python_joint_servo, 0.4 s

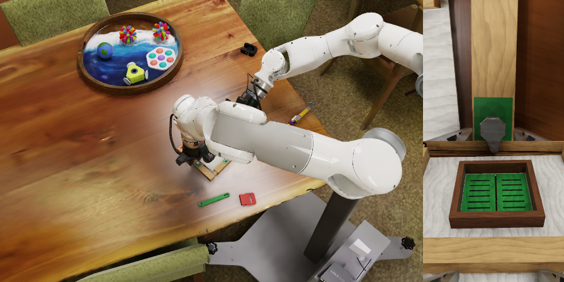R joints -23 -70 -16 -56 58 -10 42, 454 129 18, -2 85 -53, 100 3 0, 43. L joints -23 -55 67 -82 30 -40 -16, 452 292 18, 1 0 -100, 2 100 0, 20. Camera -33 693 1204, 36 -36 -86, -71 -70 0
right.servo_j([-0.398, -1.214, -0.283, -0.985, 1.017, -0.169, 0.731])
right.gripper.move(0.043)
left.servo_j([-0.397, -0.962, 1.171, -1.438, 0.520, -0.690, -0.288])
left.gripper.move(0.020)

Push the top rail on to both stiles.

right.gripper.move(0.044)
left.servo_j([-0.398, -0.974, 1.171, -1.442, 0.455, -0.675, -0.333])
left.gripper.move(0.000)
